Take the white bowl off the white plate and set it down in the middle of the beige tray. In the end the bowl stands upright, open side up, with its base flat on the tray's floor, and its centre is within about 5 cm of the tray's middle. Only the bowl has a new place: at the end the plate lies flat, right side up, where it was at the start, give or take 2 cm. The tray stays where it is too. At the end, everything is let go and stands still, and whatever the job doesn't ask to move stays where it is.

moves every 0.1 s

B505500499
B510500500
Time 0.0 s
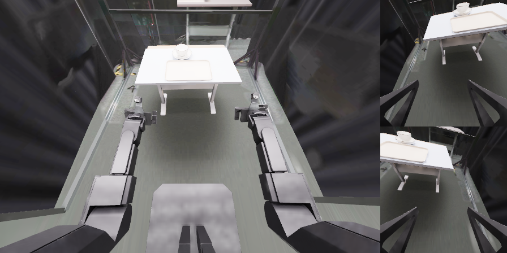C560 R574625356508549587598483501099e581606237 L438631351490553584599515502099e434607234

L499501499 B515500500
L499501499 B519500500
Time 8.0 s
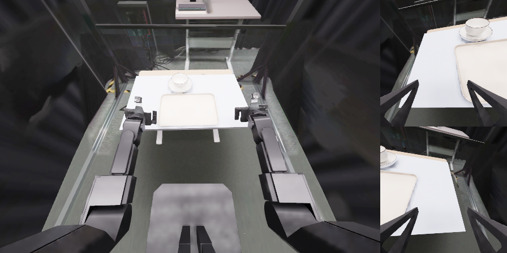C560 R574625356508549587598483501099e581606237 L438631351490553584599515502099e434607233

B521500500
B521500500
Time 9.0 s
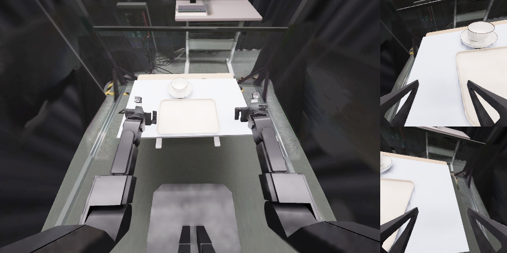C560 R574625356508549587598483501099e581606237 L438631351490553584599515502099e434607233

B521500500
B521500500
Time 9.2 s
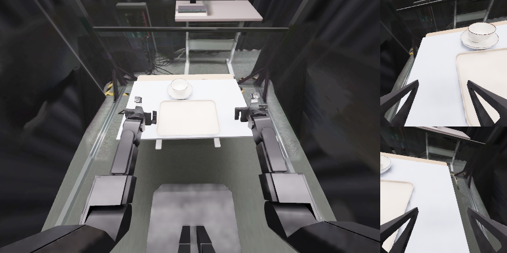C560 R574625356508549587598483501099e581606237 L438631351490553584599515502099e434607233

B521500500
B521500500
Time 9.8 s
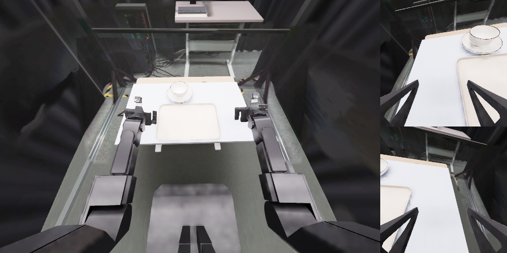C560 R574625356508549587598483501099e581606237 L438631351490553584599515502099e434607233

B521500500
B522500500
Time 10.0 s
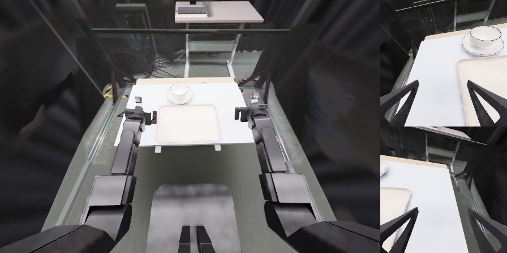C560 R574625356508549587598483501099e581606237 L438631351490553584599515502099e434607233

B522500500
B522500500
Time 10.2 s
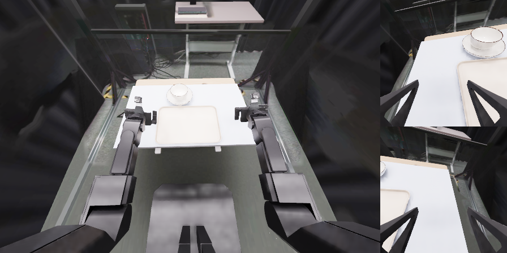C560 R574625356508549587598483501099e581606237 L438631351490553584599515502099e434607233

B521500500
B521500500
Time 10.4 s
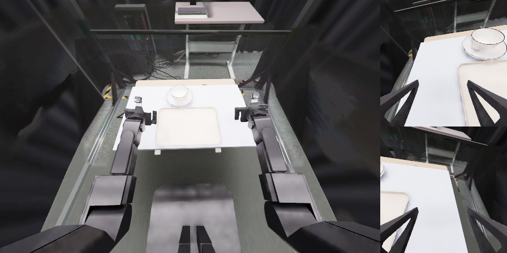C560 R574625356508549587598483501099e581606237 L438631351490553584599515502099e434607233

B521500500
B521500500
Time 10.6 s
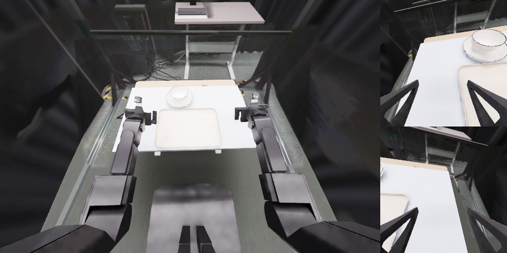C560 R574625356508549587598483501099e581606237 L438631351490553584599515502099e434607233

B521500500
B521500500
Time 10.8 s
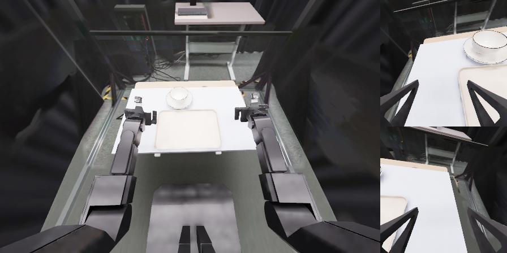C560 R574625356508549587598483501099e581606237 L438631351490553584599515502099e434607233

B521500500
B521500500
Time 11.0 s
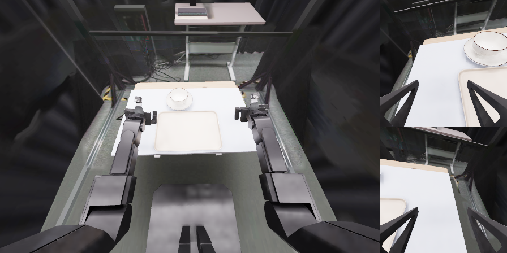C560 R574625356508549587598483501099e581606237 L438631351490553584599515502099e434607233

B521500500
B521500500
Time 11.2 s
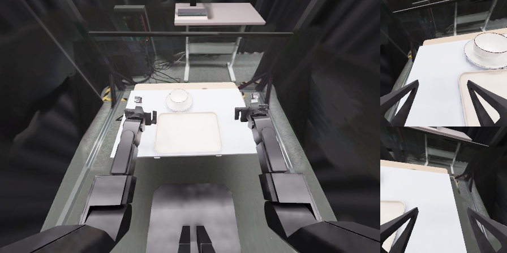C560 R574625356508549587598483501099e581606237 L438631351490553584599515502099e434607233

B521500500
B521500500
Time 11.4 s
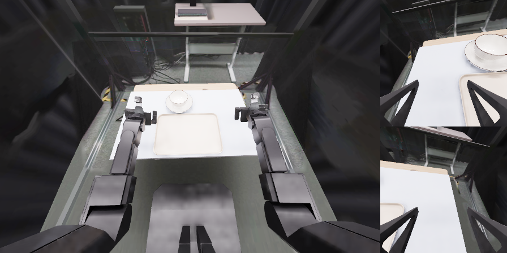C560 R574625356508549587598483501099e581606237 L438631351490553584599515502099e434607233

B521500500
B516500500
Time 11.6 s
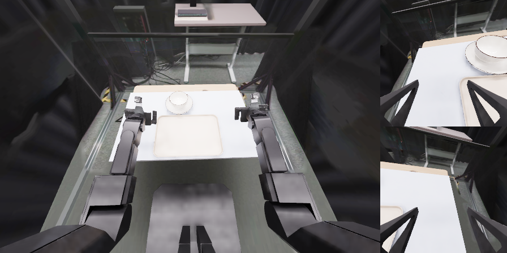C560 R574625356508549587598483501099e581606237 L438631351490553584599515502099e434607233

B511500500
B507500500
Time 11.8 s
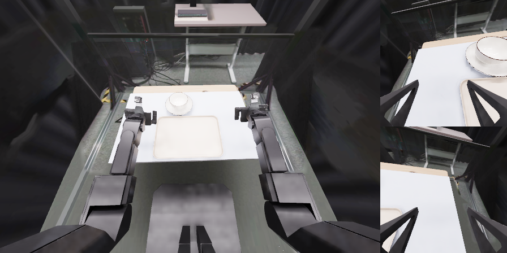C560 R574625356508549587598483501099e581606237 L438631351490553584599515502099e434607233

hold
hold
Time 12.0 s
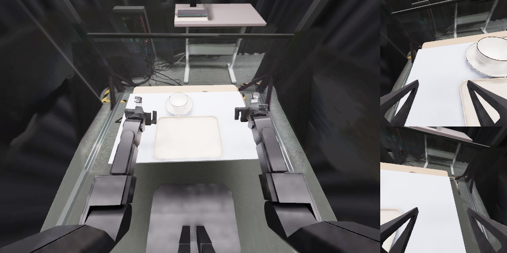C560 R574625356508549587598483501099e581606237 L438631351490553584599515502099e434607233

hold
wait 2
L505499505498500499495
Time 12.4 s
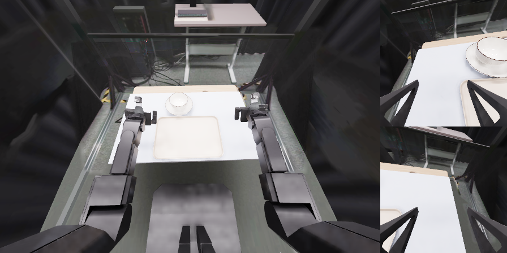C560 R574625356508549587598483501099e581606237 L438631351490553584599515502099e434607233

L510498511496500498495
L519493524494500496486
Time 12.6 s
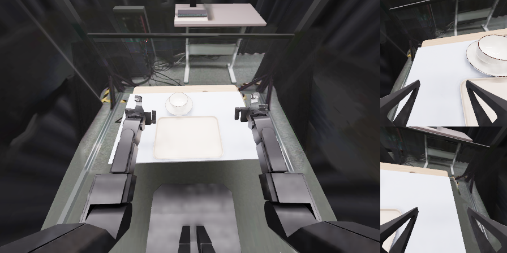C560 R574625356508549587598483501099e581606237 L439631352490557581599514502092e435606236

L529492533493500494489
L539496541490501492477
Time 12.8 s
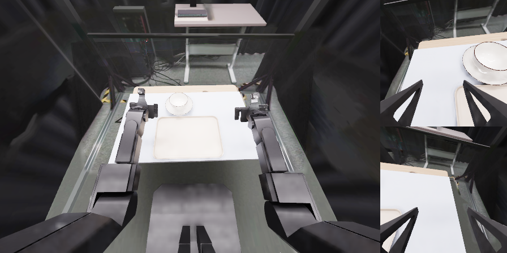C560 R574625356508549587598483501099e581606237 L444628359492562578599510502079e438606245

L542502543486501491484
L543506546485500491475
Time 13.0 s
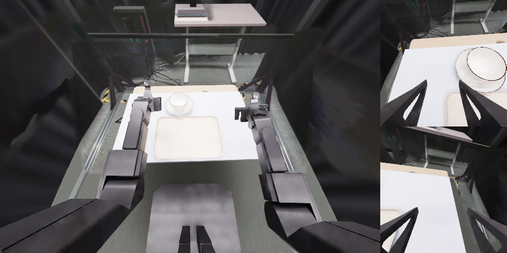C560 R574625356508549587598483501099e581606237 L450627368496569572600505502062e442603256

L543507545486500491485
L539513536487501492487
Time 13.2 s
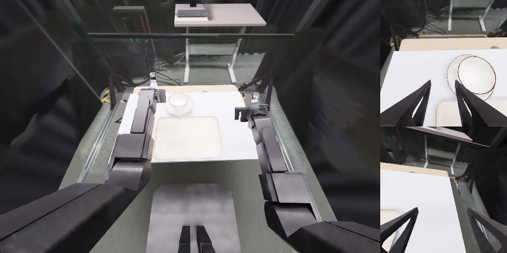C560 R574625356508549587598483501099e581606237 L456627375499573568600500502049e445600265

L532516527487501493500
L523517517489501495500
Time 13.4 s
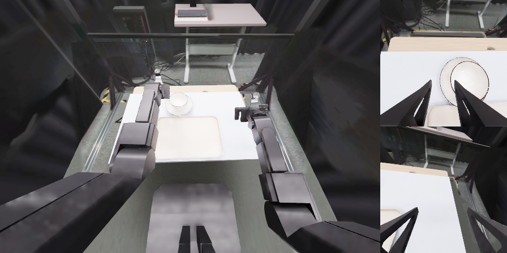C560 R574625356508549587598483501099e581606237 L462629382503578562600495502045e449595274

L518513513492501497500
L511510506495500498500
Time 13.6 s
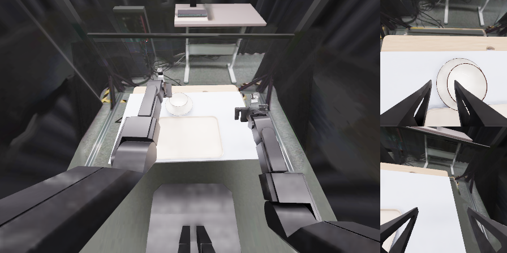C560 R574625356508549587598483501099e581606237 L464630384504581559600494501045e450593278

L508507501497500498500e499495507
L506504499e498498503
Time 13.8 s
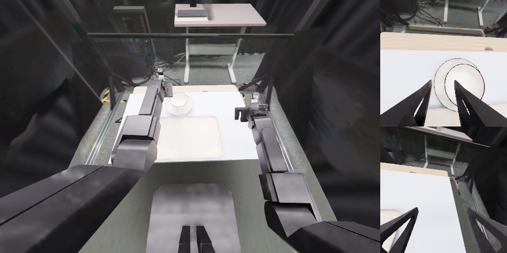C560 R574625356508549587598483501099e581606237 L466630384506581558600491502045e450592279

L502504499
L499504500
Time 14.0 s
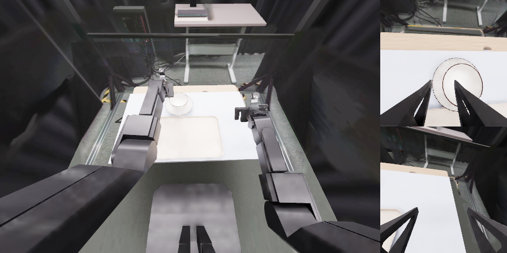C560 R574625356508549587598483501099e581606237 L467630384506581558600491502045e450592279

L499504500
L500502500
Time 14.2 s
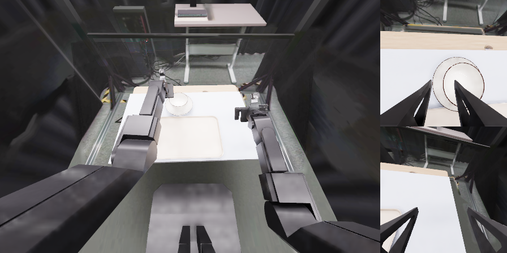C560 R574625356508549587598483501099e581606237 L466632384506582557600491502045e450592279

hold
L500498501
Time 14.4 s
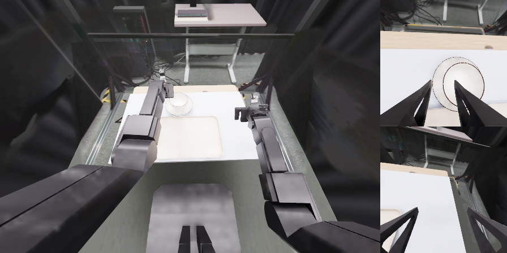C560 R574625356508549587598483501099e581606237 L467632384506582557600491502045e450592279

hold
hold
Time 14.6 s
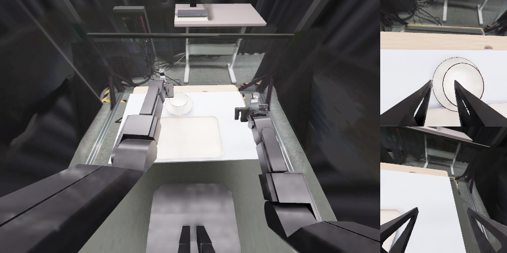C560 R574625356508549587598483501099e581606237 L467631384506582558600492502045e450592279

hold
L500510501
L500520501
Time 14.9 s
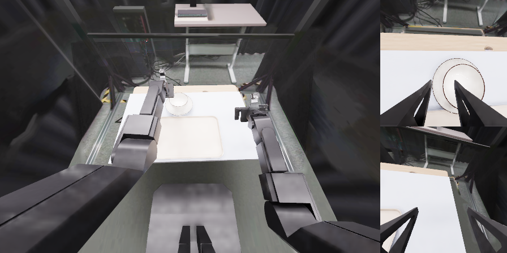C560 R574625356508549587598483501099e581606237 L467633385506581559600492502045e450592280

L501530498498500501493
L502533497498500501493
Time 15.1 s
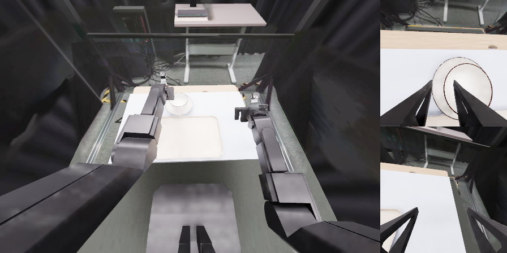C560 R574625356508549587598483501099e581606237 L466638385505581559600492502040e450591281

L503529497498501500490
L504525498498501500494
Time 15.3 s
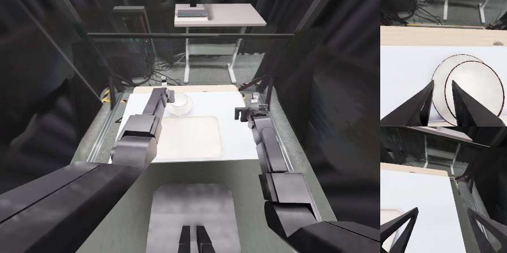C560 R574625356508549587598483501099e581606237 L466643385505581559600493501034e450590282

L503518499499500500494
L504513498
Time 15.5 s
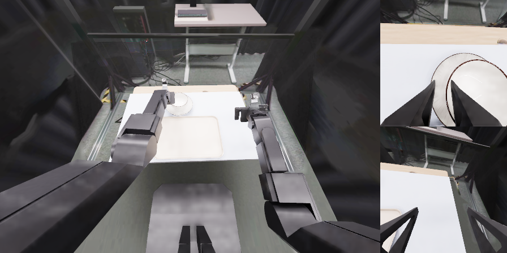C560 R574625356508549587598483501099e581606237 L466646385505581559600493502031e450589283

L504507498499500499469
L503504497499500499470e497498502
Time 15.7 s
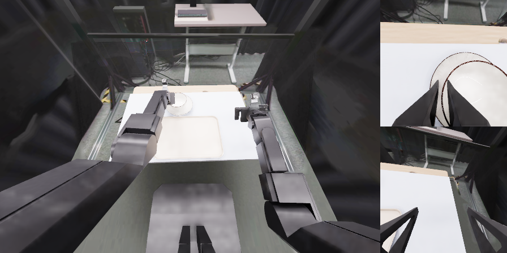C560 R574625356508549587598483501099e581606237 L467647386505581559600492502013e450589283

L503502498499500499484
L499503497499501502492
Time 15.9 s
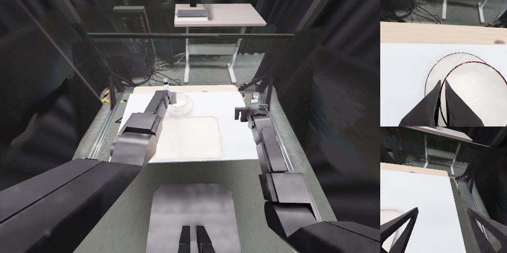C560 R574625356508549587598483501099e581606237 L469646386506581558600491501009e450589284

L495503498499500501492
L495503498499500501492
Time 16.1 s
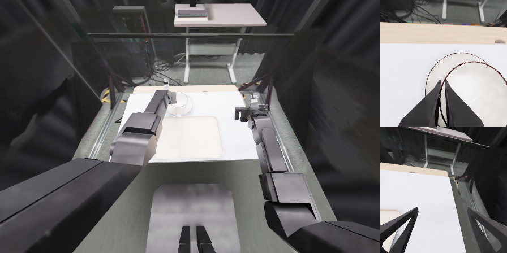C560 R574625356508549587598483501099e581606237 L469646386506581558600492501009e450589284

L496497497
L497490498
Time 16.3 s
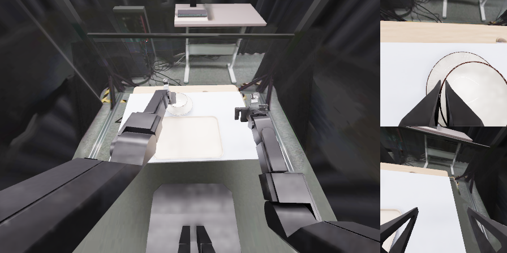C560 R574625356508549587598483501099e581606237 L468646385506582557600492501009e449588284

L498476499
L501464501504500500492
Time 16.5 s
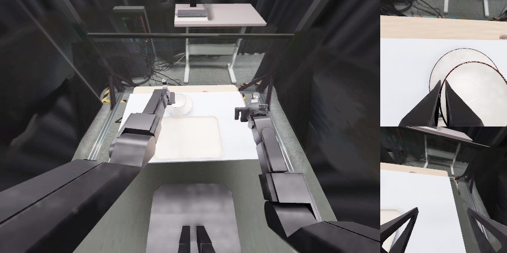C560 R574625356508549587598483501099e581606237 L467646383505585553600493502009e449589283

L506458501507501499492
L509455501508501499492
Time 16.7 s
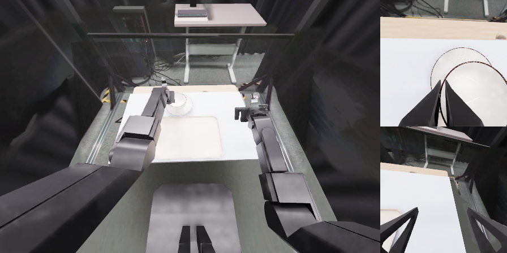C560 R574625356508549587598483501099e581606237 L467641381505585553600493502009e449592280

L507464504507501499492
L506476505506501499492
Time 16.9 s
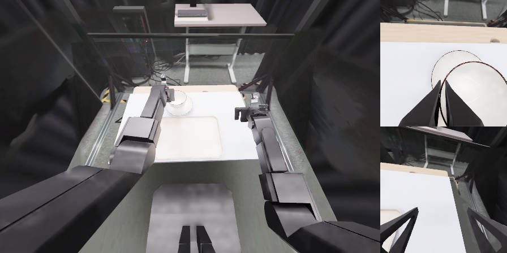C560 R574625356508549587598483501099e581606237 L467637381505584554600493502009e449593278

L505484505505501499492
L505485505505501499492
L505485505505501499492
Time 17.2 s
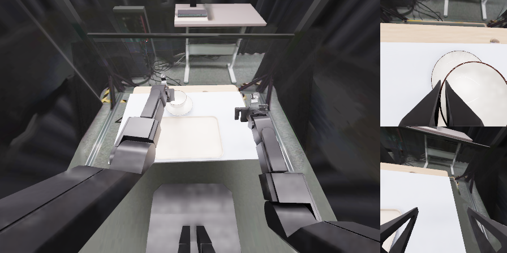C560 R574625356508549587598483501099e581606237 L467637381505583555600493502009e449593278

L505485505504501499492
L504488504503500500492
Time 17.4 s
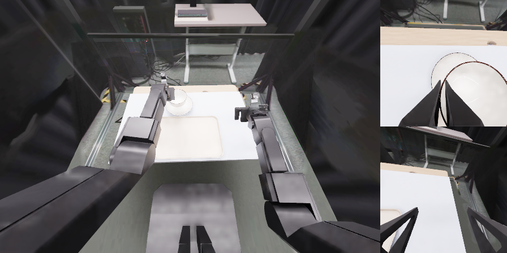C560 R574625356508549587598483501099e581606237 L467635382505582556600493502009e449593278

L503493502
L503496501
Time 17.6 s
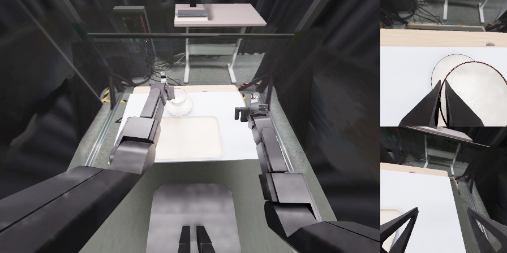C560 R574625356508549587598483501099e581606237 L468634382505582557600493502009e449593278

L503499500
L502500500
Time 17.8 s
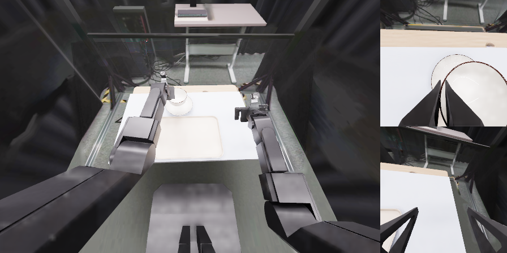C560 R574625356508549587598483501099e581606237 L468634382505582557600493502009e449593278

L502500500
hold
L503500491
L505501483
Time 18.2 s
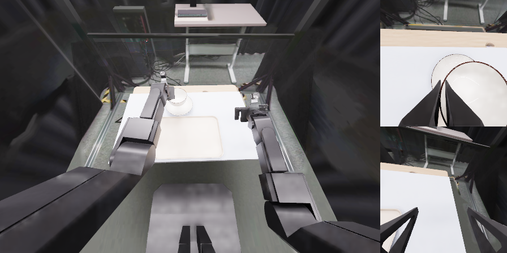C560 R574625356508549587598483501099e581606237 L468633381505582558600493502009e449594276

L510501471
L513501464
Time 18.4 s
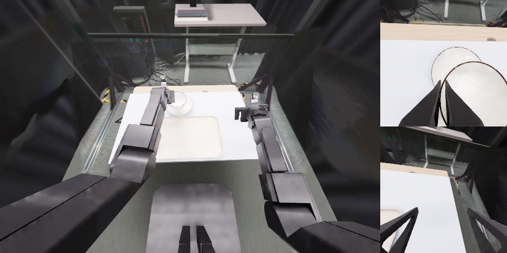C560 R574625356508549587598483501099e581606237 L468635374503583556600494503009e449598271

L519497457
L524495452e502519458
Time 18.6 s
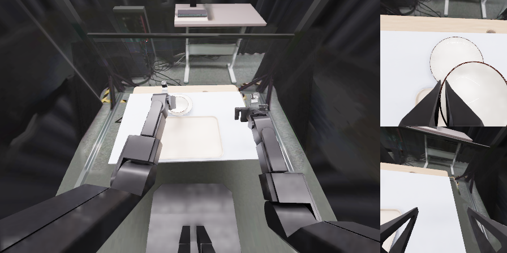C560 R574625356508549587598483501099e581606237 L470636367503583556600494503009e449601265

L525494450501501499492e501517457
L523494450
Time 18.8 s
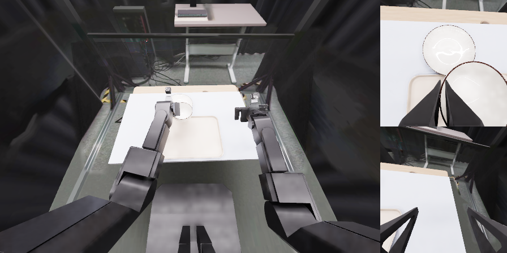C560 R574625356508549587598483501099e581606237 L476636357504583555600493502009e450604256

L516496451
L519500449
